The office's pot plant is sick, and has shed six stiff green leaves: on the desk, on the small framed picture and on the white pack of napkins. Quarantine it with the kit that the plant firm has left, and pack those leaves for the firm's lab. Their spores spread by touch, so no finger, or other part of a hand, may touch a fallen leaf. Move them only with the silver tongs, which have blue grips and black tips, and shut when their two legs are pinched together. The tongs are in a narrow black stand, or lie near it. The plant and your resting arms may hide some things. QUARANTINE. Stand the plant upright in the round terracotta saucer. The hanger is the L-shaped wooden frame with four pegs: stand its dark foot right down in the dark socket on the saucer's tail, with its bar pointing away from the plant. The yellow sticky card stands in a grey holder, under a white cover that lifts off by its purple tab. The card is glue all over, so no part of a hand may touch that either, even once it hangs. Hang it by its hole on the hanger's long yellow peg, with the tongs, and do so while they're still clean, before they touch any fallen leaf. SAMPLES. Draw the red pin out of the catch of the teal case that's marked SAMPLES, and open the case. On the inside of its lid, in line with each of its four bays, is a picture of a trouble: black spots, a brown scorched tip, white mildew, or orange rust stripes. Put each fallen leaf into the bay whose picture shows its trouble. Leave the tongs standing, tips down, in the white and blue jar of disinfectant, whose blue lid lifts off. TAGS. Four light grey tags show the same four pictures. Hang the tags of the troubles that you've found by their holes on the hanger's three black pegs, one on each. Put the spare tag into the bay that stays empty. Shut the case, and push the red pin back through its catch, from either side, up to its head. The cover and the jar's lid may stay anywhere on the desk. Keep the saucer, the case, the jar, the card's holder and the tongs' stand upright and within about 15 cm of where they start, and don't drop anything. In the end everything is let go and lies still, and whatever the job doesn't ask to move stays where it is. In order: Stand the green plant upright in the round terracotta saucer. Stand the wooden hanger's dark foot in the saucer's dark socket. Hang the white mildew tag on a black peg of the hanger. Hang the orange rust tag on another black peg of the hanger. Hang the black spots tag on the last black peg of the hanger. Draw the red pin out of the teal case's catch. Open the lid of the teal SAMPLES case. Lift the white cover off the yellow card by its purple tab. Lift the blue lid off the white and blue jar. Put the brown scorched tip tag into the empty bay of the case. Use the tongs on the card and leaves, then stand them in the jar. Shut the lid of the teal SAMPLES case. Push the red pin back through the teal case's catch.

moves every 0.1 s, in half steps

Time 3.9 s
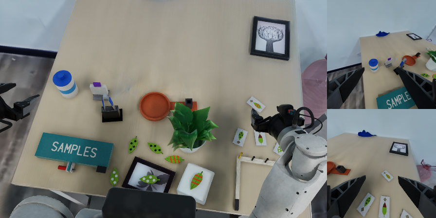C564 R583712351488559580599500514080e551706243 L403677349538557573589498455080e387670230

R496512518496488498460
R493522537492476497460
R484512546489468493460
R476500548487466489473
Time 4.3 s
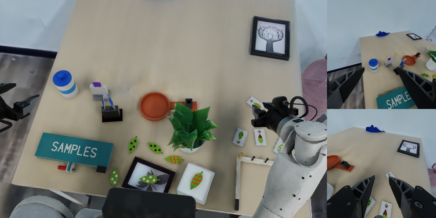C564 R580715357477563574596500529034e558704247 L403677349538557573589498455080e387670230

R469486543487466487486
R469478537485468485500
R471472533485470483500
R470470531485470483500
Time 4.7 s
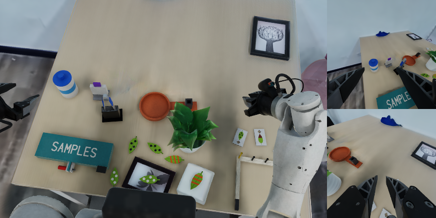C564 R569713364466575556584497555020e573696259 L403677349538557573589498455080e387670230

R474468530483472483500e581430559
R474468530481472484500e580420564
R490466527480474480500
R484462529481476484500
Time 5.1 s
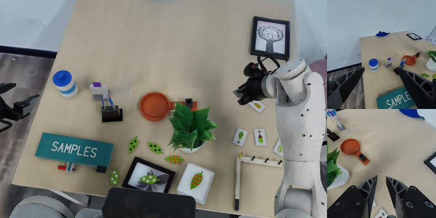C564 R561710368464586535569500572020e585681273 L403677349538557573589498455080e387670230

R481460532481476486500
R487460531481478486500
R500462526491488491500
R500462524491490493500
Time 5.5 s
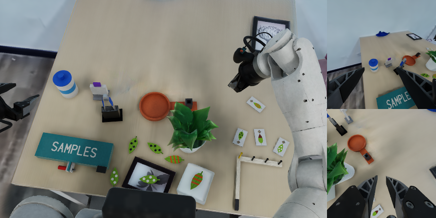C564 R557706372466592518558505581020e590664285 L403677349538557573589498455080e387670230

R489478515485486493500e494420549
R490474521489486493500
R494470523496492496500
R489480515494492499500
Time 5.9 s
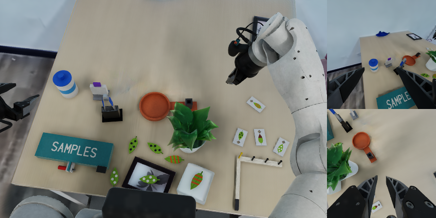C564 R555703374468595507552511585020e587652293 L403677349538557573589498455080e387670230

R491486511492492499500
R491484511494494499500
R491484513494494499500
R489488509494492499500
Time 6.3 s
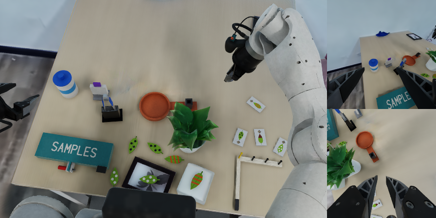C564 R553702375469595500547516587020e583644298 L403677349538557573589498455080e387670230

R491486511494492499500
R493488509
R497490508
R496496502
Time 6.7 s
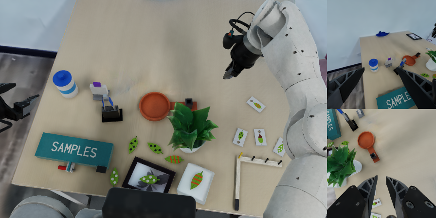C564 R552701376469595497545518588020e580640300 L403677349538557573589498455080e387670230

hold
hold
R488500477
R476500456
R475502442
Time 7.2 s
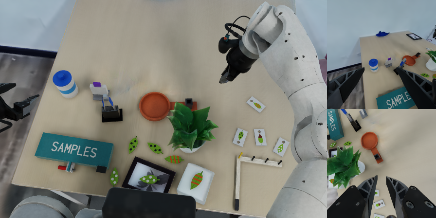C564 R548700371469595497545518588020e585640297 L403677349538557573589498455080e387670230

R477504438
R477504436e549490460
R476504434e545484460
R481498437
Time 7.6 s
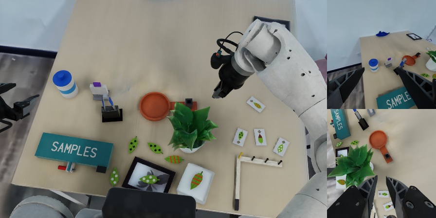C564 R542701358469595496545518588020e594640290 L403677349538557573589498455080e387670230

R475498440
R474516448
R474532456
R486534477
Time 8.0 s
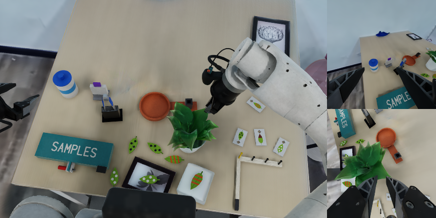C564 R536705348469595496545518588020e598638286 L403677349538557573589498455080e387670230

R487534491
R485544493
R481550492
R482548496
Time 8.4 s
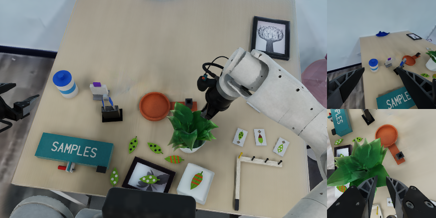C564 R533714347469595497545517588020e597642286 L403677349538557573589498455080e387670230

R484548495
R484546495
R483542493e491508509
R486536495e491500509
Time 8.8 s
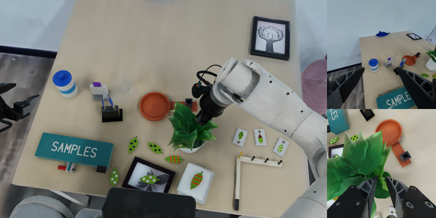C564 R530723346469595496545518588020e595646287 L403677349538557573589498455080e387670230

R492528501
R492522503
R494522497
R496516498
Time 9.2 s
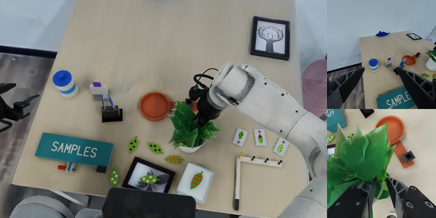C564 R528727346469595497545518588020e594646288 L403677349538557573589498455080e387670230

R498512498e497488506
R498508500e497482506
R502502506
R501498506502498500480
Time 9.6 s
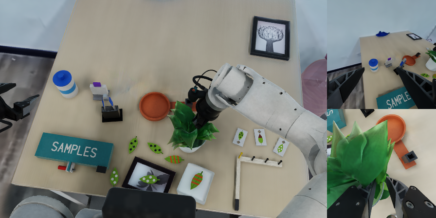C564 R528728346469595496544518588014e593645289 L403677349538557573589498455080e387670230

R502502502500500500480
R502500502500500498493
hold
hold
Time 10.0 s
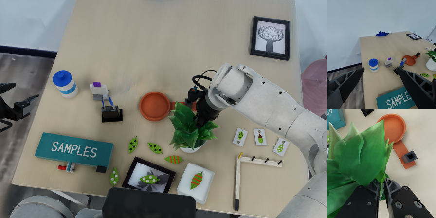C564 R528728346469595496544518588003e593644290 L403677349538557573589498455080e387670230

hold
R502486500
R502470500
R500460502
R498458504
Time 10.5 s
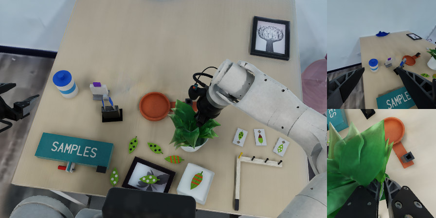C564 R528723346470595496544518588003e594642289 L403677349538557573589498455080e387670230

R498472502e504472500
R498488502e502478500
R502496504
R498496502
